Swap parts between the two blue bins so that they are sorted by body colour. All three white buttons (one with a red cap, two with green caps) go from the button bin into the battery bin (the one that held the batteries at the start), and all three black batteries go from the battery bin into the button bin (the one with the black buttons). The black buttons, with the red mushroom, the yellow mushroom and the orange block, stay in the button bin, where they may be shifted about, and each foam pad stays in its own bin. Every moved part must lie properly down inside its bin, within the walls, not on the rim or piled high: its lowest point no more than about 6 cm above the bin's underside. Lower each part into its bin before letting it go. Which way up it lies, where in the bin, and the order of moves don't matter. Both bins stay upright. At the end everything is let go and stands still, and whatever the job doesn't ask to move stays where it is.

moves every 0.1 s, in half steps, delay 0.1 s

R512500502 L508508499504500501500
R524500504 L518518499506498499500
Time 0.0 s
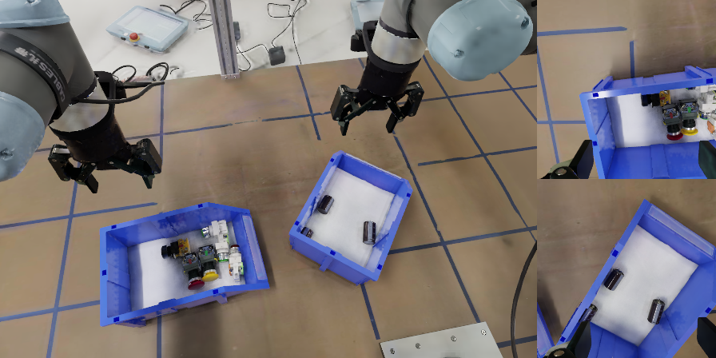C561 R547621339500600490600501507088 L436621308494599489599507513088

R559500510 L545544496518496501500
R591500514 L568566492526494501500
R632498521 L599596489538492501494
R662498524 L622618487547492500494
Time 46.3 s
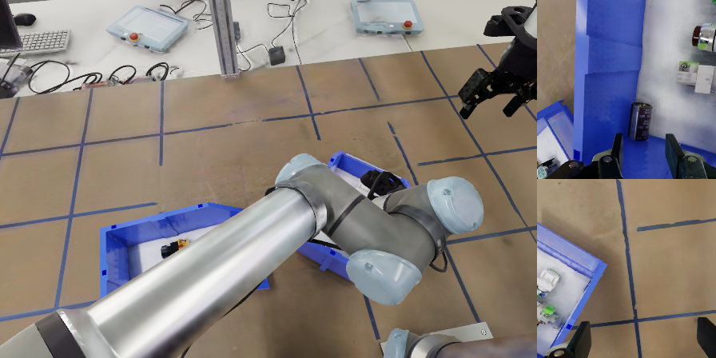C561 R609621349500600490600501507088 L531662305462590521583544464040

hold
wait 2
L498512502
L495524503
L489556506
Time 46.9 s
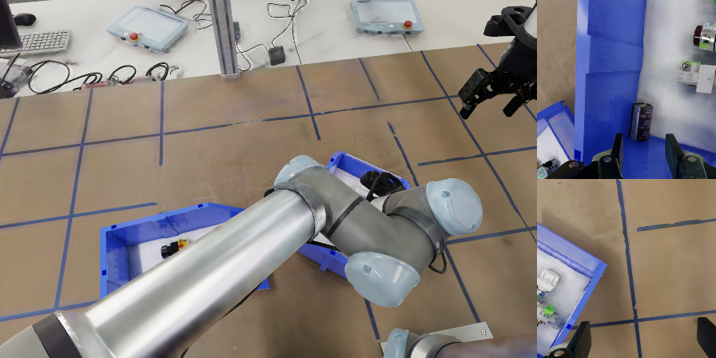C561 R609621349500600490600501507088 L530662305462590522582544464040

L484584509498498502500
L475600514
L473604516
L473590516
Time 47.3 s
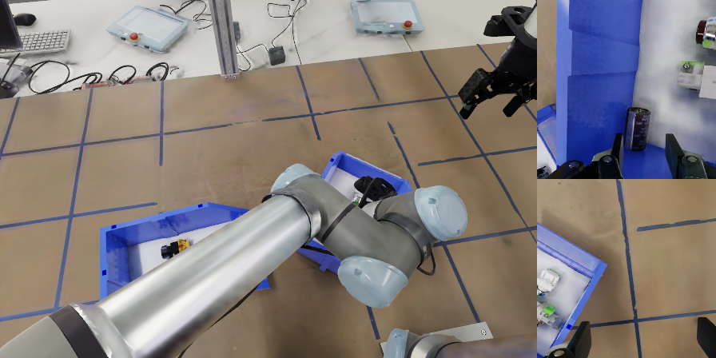C561 R609621349500600490600501507088 L529671306461590521582544464040

L475574514
L482552509
L487534506
L491522503
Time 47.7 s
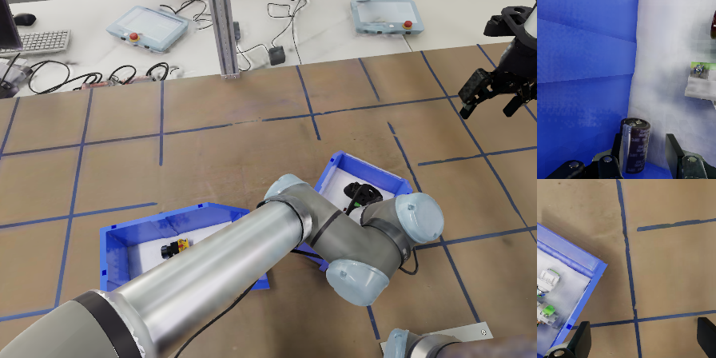C561 R609621349500600490600501507088 L526679307461590521582544464040

L495514503
L504510499
L511508494
L522506488
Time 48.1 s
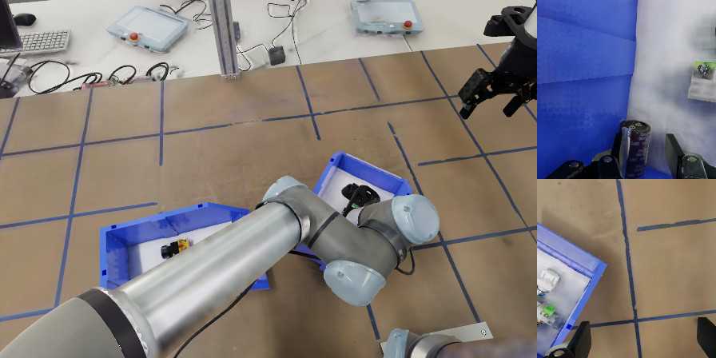C561 R609621349500600490600501507088 L526680307461590521582544464040

L531506483
L534506482
L534506482
L525494486
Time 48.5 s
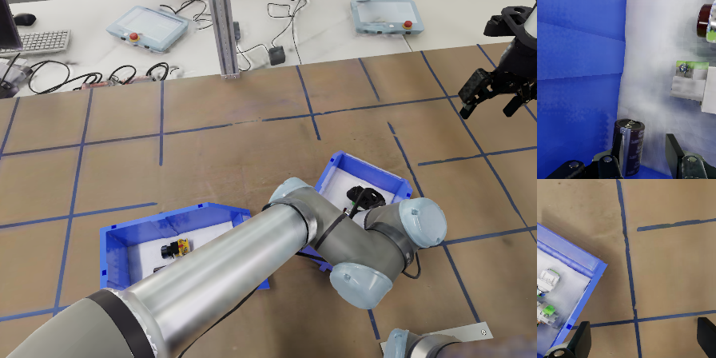C561 R609621349500600490600501507088 L529680305461590521582544464040

L516482491
L496474501
L480470513
L468472519
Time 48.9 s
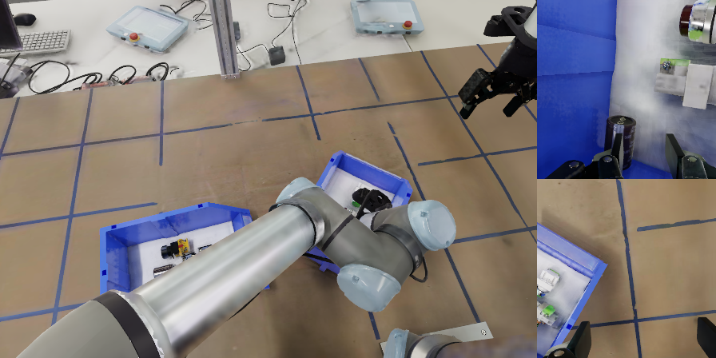C561 R609621349500600490600501507088 L531679304461590521582544464040

L461480524
L466490518
L478496512
L486498508
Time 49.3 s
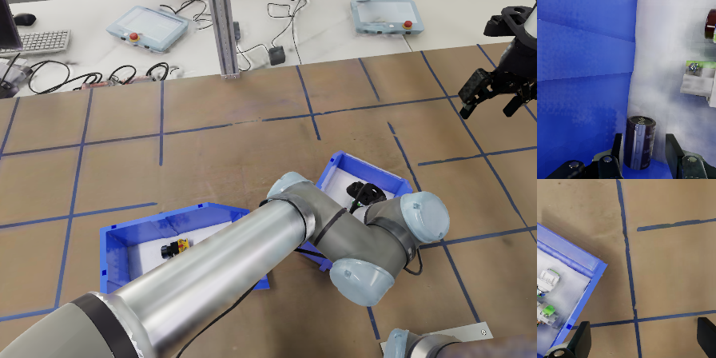C561 R609621349500600490600501507088 L527676307461590521582544464040

L493500505
L495500503
hold
hold
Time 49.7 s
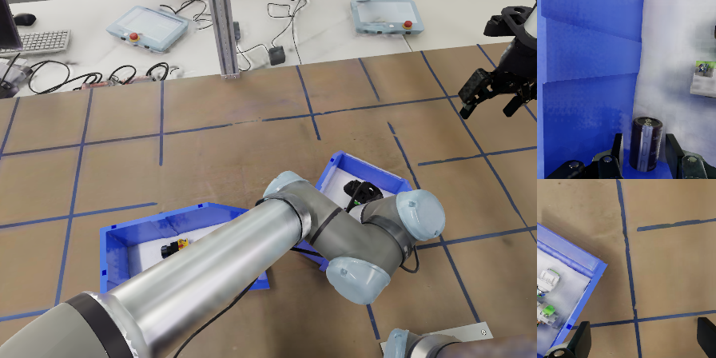C561 R609621349500600490600501507088 L526676307461590521582544464040

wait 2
L500510500502508500495
L498520500504516503495
L495530503504516503495
L493536503504516503490
L493532503502510502500
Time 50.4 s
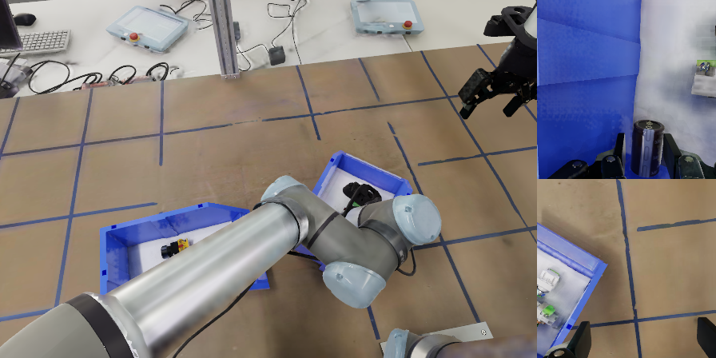C561 R609621349500600490600501507088 L525678308461589523581545461035

L496526501500506502500
L496520499500504502466
L498514500500502500470
L498510500500500500471
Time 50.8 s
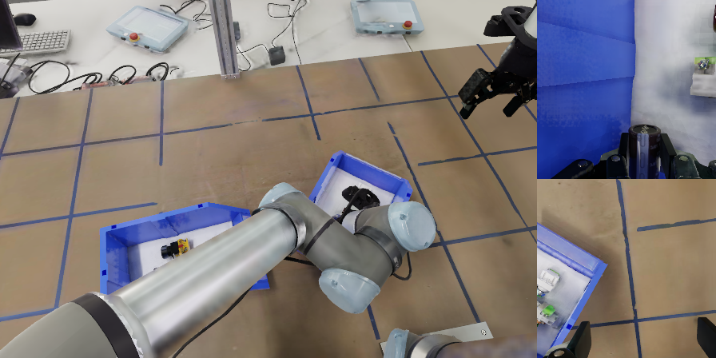C561 R609621349500600490600501507088 L525681308462589525579546459030

L498510500500500500471
L498508500500500500473
L500506500498500500473
L500492498498500500473
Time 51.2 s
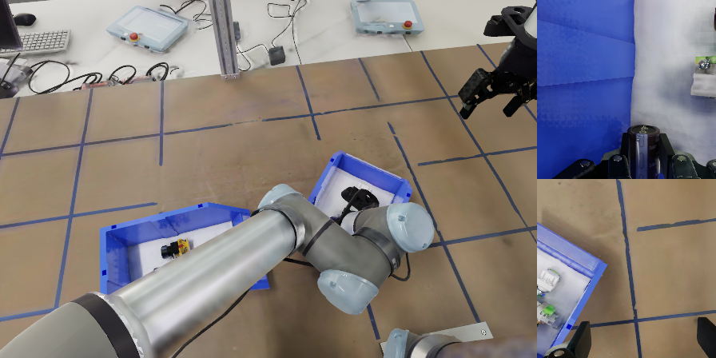C561 R609621349500600490600501507088 L524681308462589526579546459027

L500480498
L500442498
L502406500
L502378500
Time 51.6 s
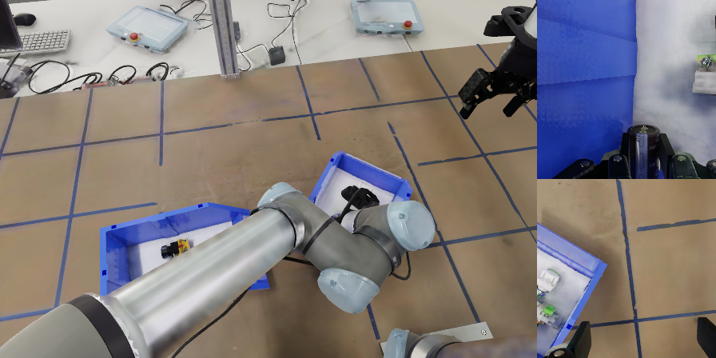C561 R609621349500600490600501507088 L524677308462589525579545458027

L502360500
L502376500
L500396500
L500430498
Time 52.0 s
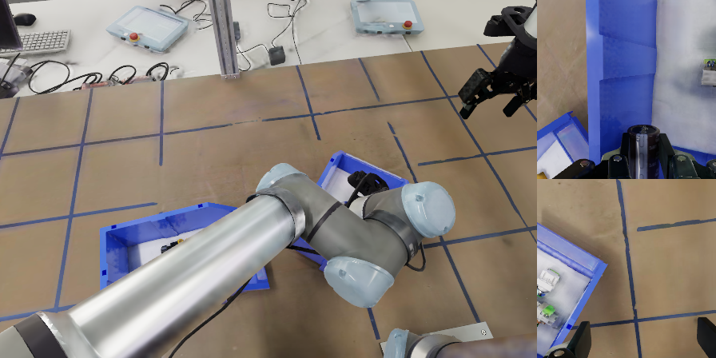C561 R609621349500600490600501507088 L524662308462589525579545458027

L500458498
L502476498
L502488500
L502494500
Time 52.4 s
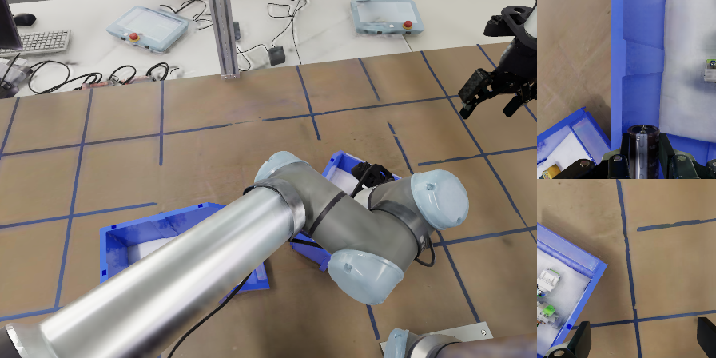C561 R609621349500600490600501507088 L524657308462589525579545458027

hold
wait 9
L498490500
L498478500
L480458499499492496490
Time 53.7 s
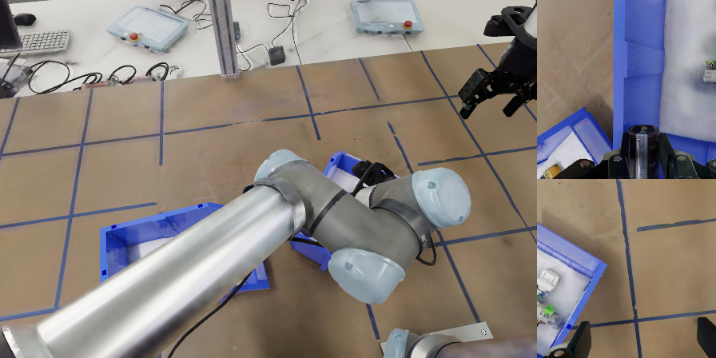C561 R609621349500600490600501507088 L524656308462589525579545458027

L462438499498484489490
L418444502496468475490
L380458503492452462490
L345490503490440452490
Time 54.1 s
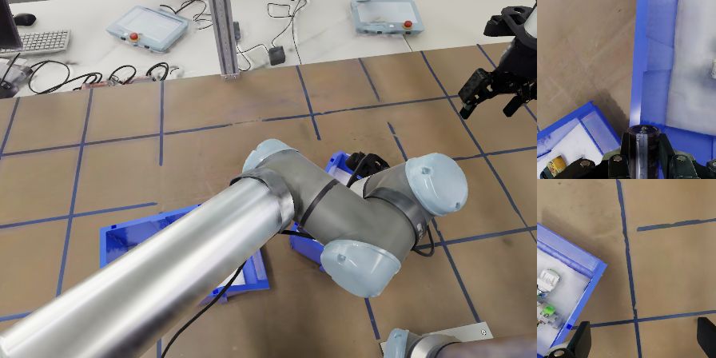C561 R609621349500600490600501507088 L518650308466592521585539465027

L323516503490430443490
L313542504490426439490
L309560503489424437490
L315580502490426439490
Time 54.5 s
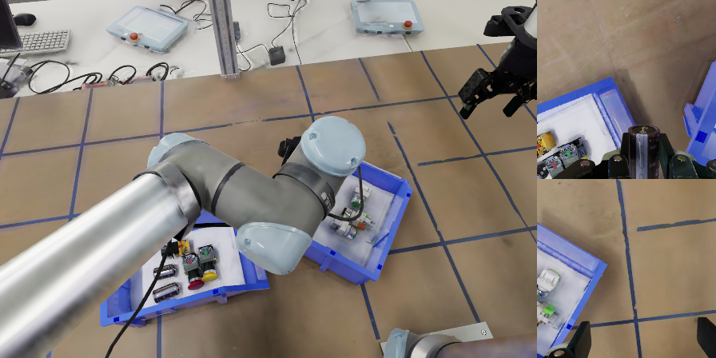C561 R609621349500600490600501507088 L497653309484598509598516491027

L321594503490428441490
L354606501492440452490
L386616500494454462490
L427614499496470477490
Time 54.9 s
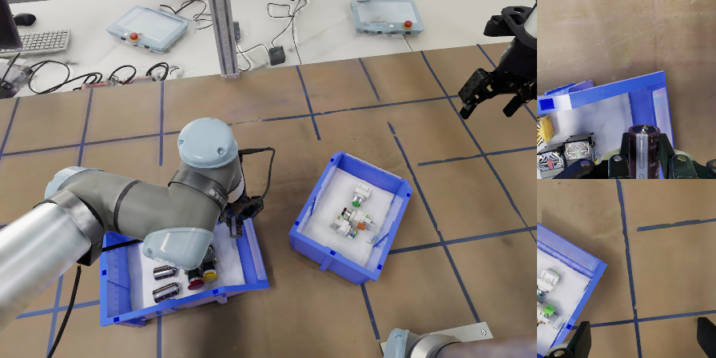C561 R609621349500600490600501507088 L477665310506600503598494518027

L456612498498482486490
L476594498499490494490
L488578498
L494552499
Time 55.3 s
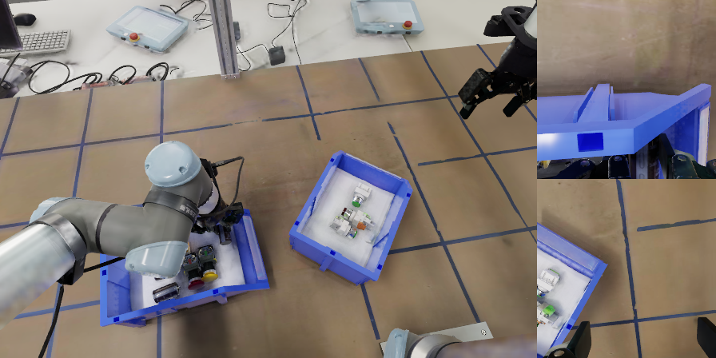C561 R609621349500600490600501507088 L472677310511599503596488525027

L496532497
L498518498498500500514
L498510498498500500512
L498506498498500500512
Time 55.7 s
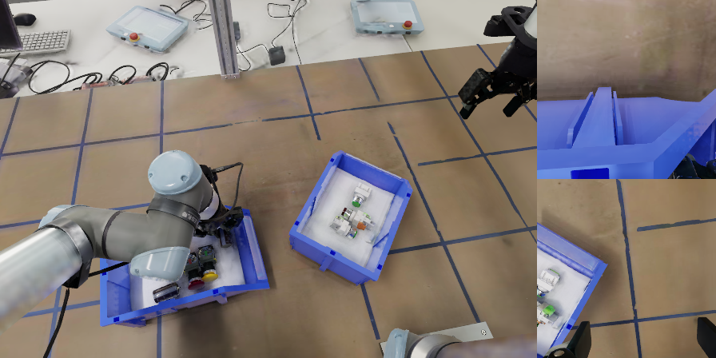C561 R609621349500600490600501507088 L472681310511599503596488526027

L498504498498500500512
L496488497500500500510
L494472499
L490432498
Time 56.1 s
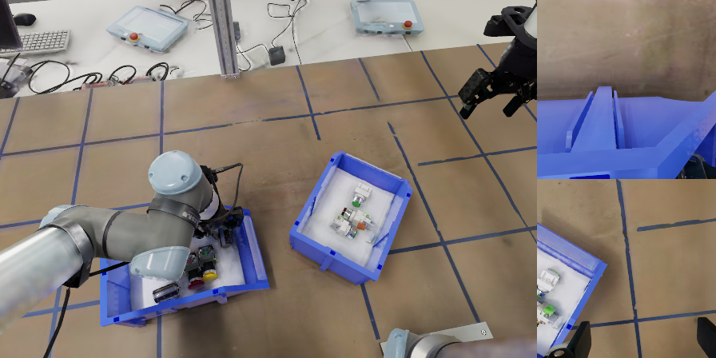C561 R609621349500600490600501507088 L472681310511599502596488526039

L486392498
L482362497
L481344495
L483360495
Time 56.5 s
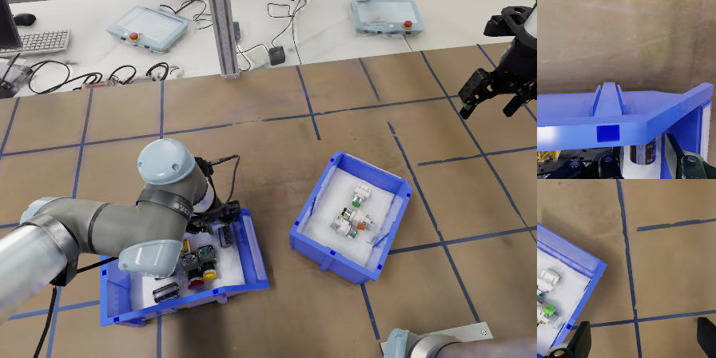C561 R609621349500600490600501507088 L470668309511599503596488526039

L485382495
L487400496500500500517
L489412496500500500517
L489412496500500500533
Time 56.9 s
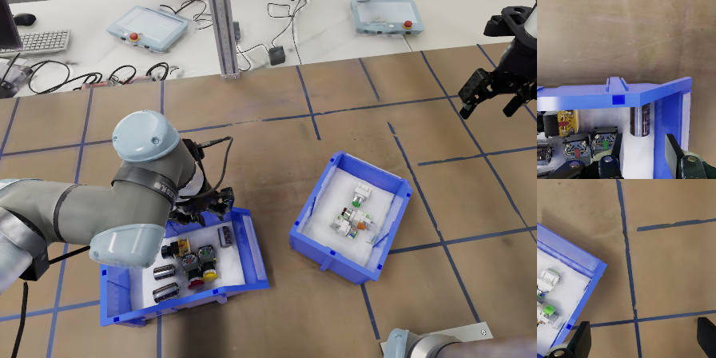C561 R609621349500600490600501507088 L468655309511599503596488526039

L489410496500500500533
L489412496500500500533
L489416496500500500528
L490430496500500500521
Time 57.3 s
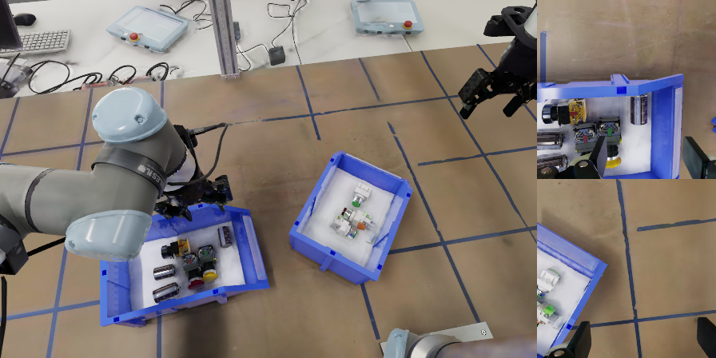C561 R609621349500600490600501507088 L467644309511599502596489526072

L492446497500500500516
L494462497500500500507
L496476499
L498486500
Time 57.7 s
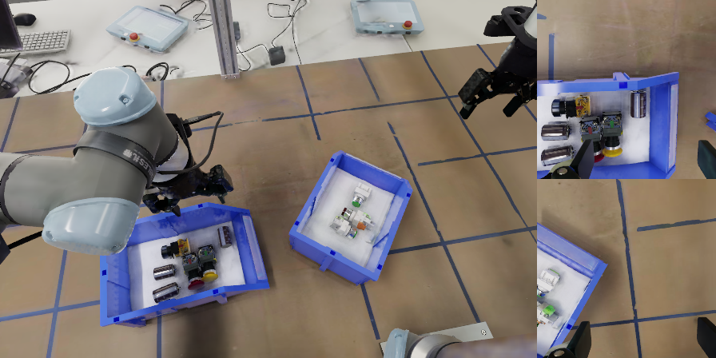C561 R609621349500600490600501507088 L467639308511599502596489526088

L498492500
L498494500
L498496500
hold
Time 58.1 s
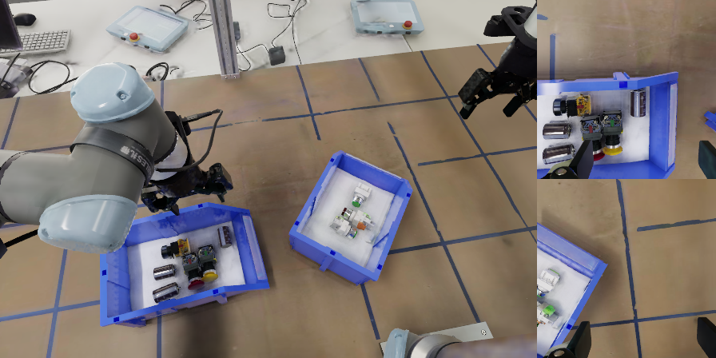C561 R609621349500600490600501507088 L466638308511599502596489526088

hold
hold
hold
hold
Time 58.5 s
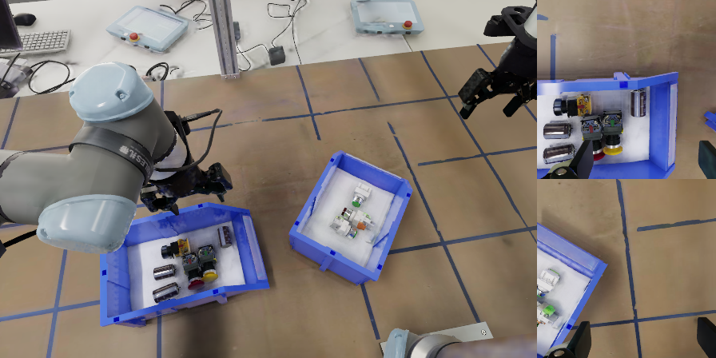C561 R609621349500600490600501507088 L466638308511599502596489526088

hold
hold
hold
hold
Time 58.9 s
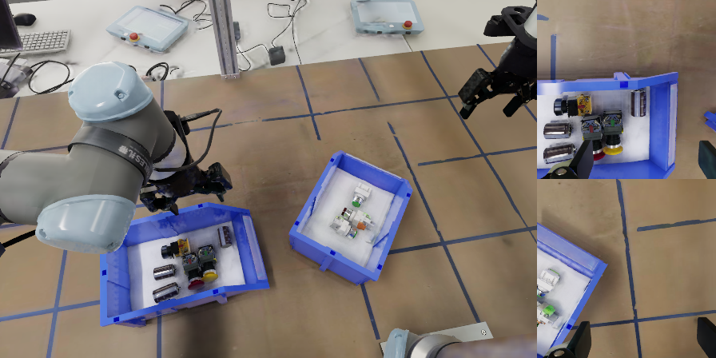C561 R609621349500600490600501507088 L466637308511599502596489526088

hold
hold
hold
hold
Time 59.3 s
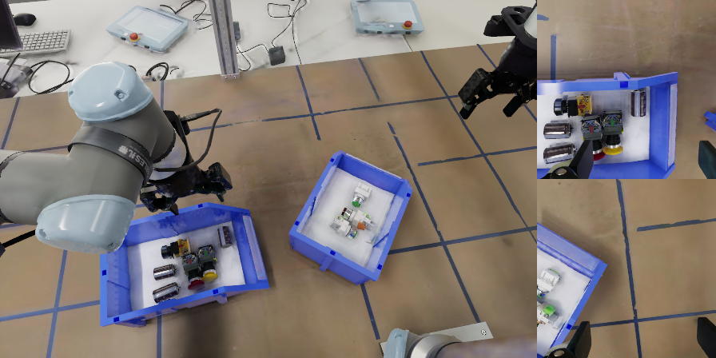C561 R609621349500600490600501507088 L466637308511599502596489526088

done
